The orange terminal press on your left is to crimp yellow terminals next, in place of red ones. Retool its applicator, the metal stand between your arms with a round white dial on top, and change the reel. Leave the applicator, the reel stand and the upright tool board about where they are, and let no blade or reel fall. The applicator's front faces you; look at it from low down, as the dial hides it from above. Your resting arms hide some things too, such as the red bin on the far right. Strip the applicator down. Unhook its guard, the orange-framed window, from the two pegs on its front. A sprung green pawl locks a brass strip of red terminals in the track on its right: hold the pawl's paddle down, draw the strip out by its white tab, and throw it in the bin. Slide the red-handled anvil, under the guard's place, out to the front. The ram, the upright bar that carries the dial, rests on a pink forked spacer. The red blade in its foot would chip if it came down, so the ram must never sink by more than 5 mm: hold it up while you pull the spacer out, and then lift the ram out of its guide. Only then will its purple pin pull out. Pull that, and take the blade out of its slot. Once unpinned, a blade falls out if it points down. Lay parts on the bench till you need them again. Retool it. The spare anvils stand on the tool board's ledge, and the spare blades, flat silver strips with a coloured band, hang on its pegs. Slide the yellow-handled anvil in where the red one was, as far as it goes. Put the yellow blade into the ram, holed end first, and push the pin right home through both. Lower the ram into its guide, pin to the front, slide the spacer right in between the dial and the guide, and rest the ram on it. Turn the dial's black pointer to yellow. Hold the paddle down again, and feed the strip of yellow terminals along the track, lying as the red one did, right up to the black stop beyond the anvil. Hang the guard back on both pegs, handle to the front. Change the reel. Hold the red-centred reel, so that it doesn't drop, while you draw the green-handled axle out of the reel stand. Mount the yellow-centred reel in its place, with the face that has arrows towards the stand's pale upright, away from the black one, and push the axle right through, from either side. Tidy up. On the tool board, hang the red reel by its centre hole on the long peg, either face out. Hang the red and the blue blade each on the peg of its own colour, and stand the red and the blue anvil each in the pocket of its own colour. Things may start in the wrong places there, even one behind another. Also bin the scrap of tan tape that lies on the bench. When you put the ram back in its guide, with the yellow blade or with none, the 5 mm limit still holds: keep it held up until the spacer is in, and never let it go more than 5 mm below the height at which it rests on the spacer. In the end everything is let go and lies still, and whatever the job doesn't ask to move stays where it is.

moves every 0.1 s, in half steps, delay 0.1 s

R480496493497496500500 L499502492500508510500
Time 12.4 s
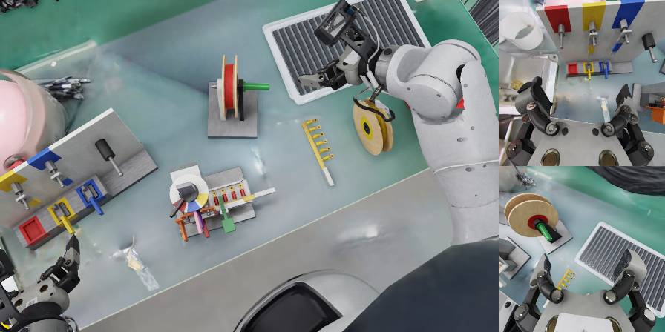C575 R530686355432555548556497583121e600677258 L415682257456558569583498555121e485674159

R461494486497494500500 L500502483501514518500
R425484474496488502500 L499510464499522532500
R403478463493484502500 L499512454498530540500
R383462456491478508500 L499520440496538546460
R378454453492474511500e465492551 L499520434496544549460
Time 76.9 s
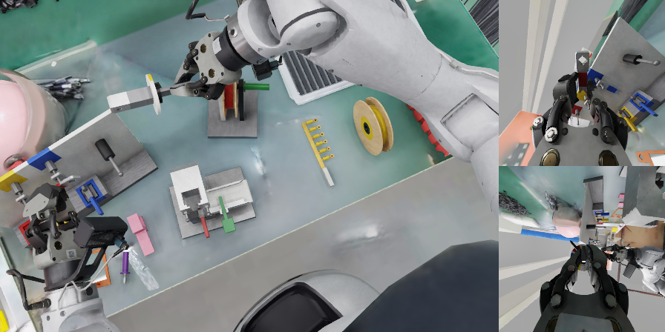C575 R468659326431571487535517408007e584645309 L417665283470498595553582519014e420621162

L449556438519486444490e525540446
L442554454522482444490e527552460
L437558461523478442490
L437556474526476442490
L440554481527476443490
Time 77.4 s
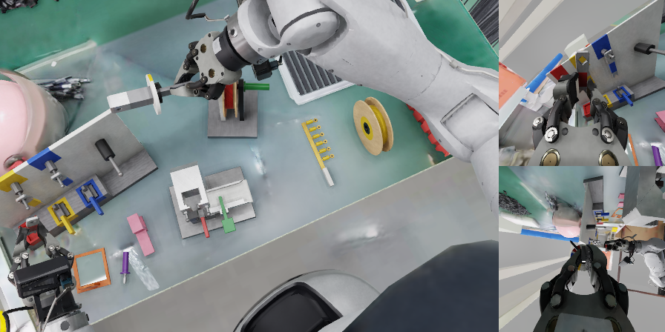C575 R468659326431571487535517408007e584645309 L406681271456498590582540541014e425630152

L446544485523478452490
L453538490520482460490
L466526495517486470490e523538499
L474520495513488479490e521532498
L488512496507494488490
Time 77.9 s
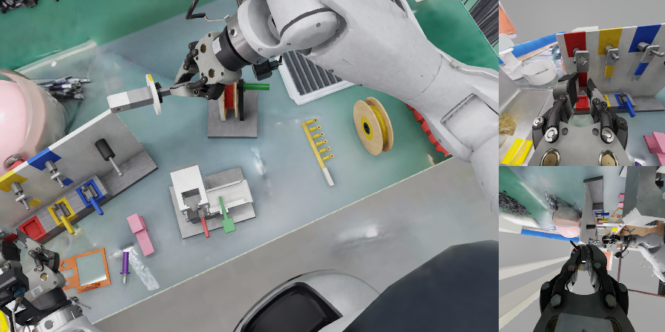C575 R468659326431571487535517408007e584645309 L398692269442501582582500558014e430640153

L494504498
hold
hold
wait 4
L496502502503500502490
L492504504505498504490
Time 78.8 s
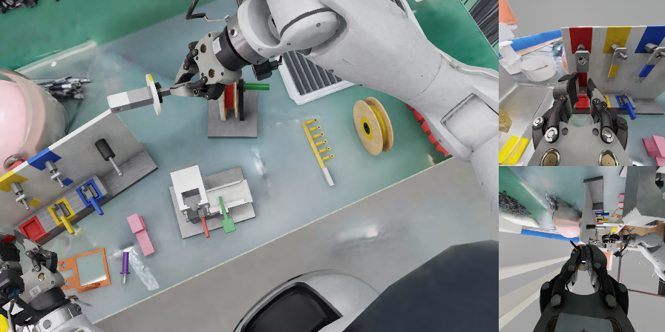C575 R468659326431571487535517408007e584645309 L396693269441501581581496559014e431642153

L492506504
L496502505
L498498503
L497498508
L493498512
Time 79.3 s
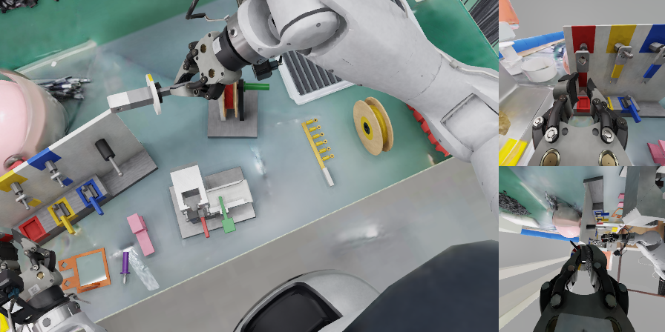C575 R468659326431571487535517408007e584645309 L395694270440499580580496560014e432643154

L493498512
L493496512
L493498512
L493498512
L493500512
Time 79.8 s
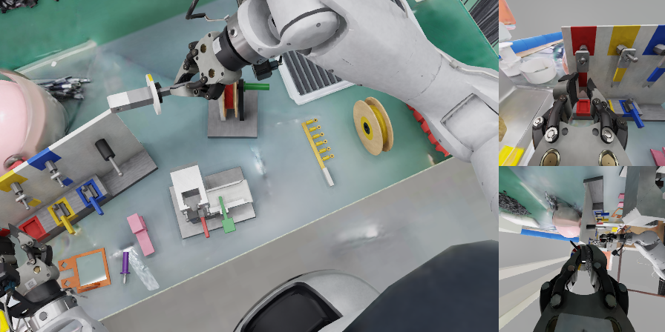C575 R468659326431571487535517408007e584645309 L393694272440499580580496560014e432644156

L493500512
L492500514
L496500512
L498498506
hold
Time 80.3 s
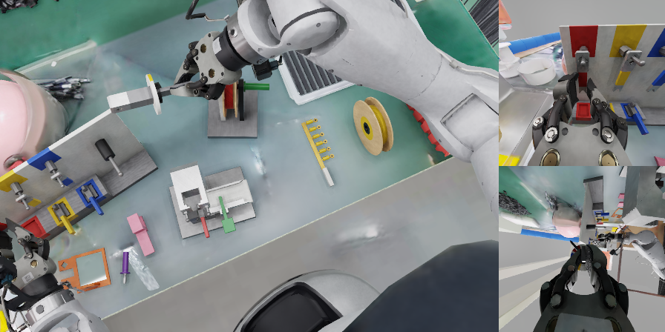C575 R468659326431571487535517408007e584645309 L392694275440499580580496560014e432645158

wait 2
L500498503502500501521
L500500503500500503521
L502500501500500500517
hold
L512500484
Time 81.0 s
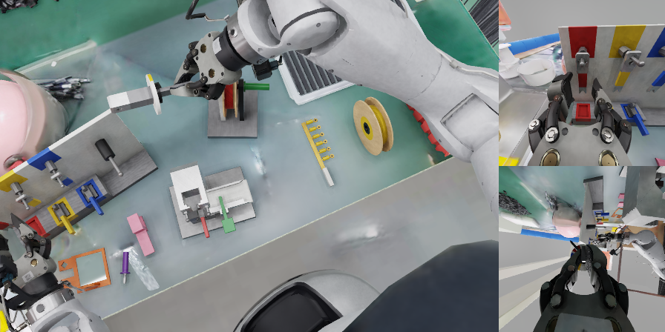C575 R468659326431571487535517408007e584645309 L392694275440498580580496560033e432645158

L522502467
L532504467
L535504476499500502500
L545502503499502502500
L553502522496504502500
